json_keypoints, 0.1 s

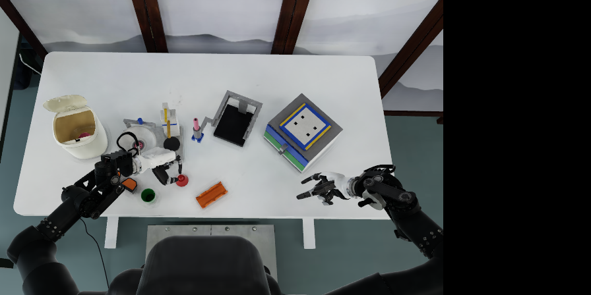R 318 -276 159, 8 95 -30, 60 -29 -75, 90, tips -54 103 180, -55 208 187, -61 125 142, -81 131 131, -100 135 121. L 388 81 66, -38 -68 -63, 91 -40 -12, 16, tips 44 113 194, 51 160 205, 49 121 147, 71 121 140, 92 120 134. Camera 59 -41 1165, 36 -1 -93, 0 -100 1
{"right": {"points": [308.1, -389.8, 195.7, 285.0, -259.9, 200.2, 350.9, -291.9, 118.2], "thumb": [-54.4, 103.0, 180.3], "index": [-54.7, 207.8, 186.6], "middle": [-60.5, 125.3, 141.7], "ring": [-80.6, 130.7, 131.3], "little": [-100.4, 135.3, 121.4]}, "left": {"points": [434.1, 161.9, 141.1, 404.5, 73.5, 63.5, 371.8, 87.7, 67.9], "thumb": [44.0, 112.9, 193.7], "index": [50.9, 159.6, 205.2], "middle": [48.6, 120.5, 146.9], "ring": [70.6, 121.0, 139.8], "little": [92.1, 120.3, 134.1]}}

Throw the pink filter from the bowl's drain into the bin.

{"left": {"points": [438.8, 176.4, 166.4, 416.0, 95.2, 79.3, 384.4, 107.6, 82.6]}}
